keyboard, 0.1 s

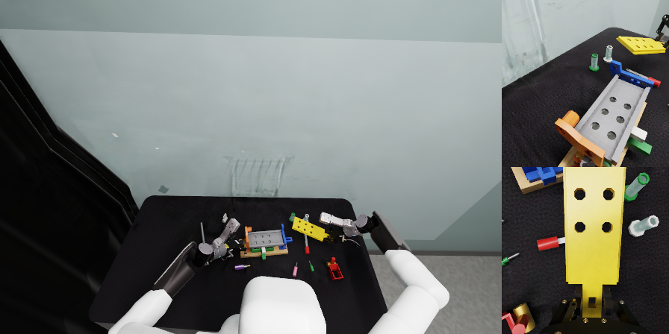R 406 1100 616, -40 87 29, 30 -17 94, 24. L -14 1089 570, 60 58 55, 66 1 -75, 0. Camera 1197, 2 71 70, 100 -3 0

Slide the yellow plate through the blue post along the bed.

R> a2 r2 w1 k1 q3 l2 x24
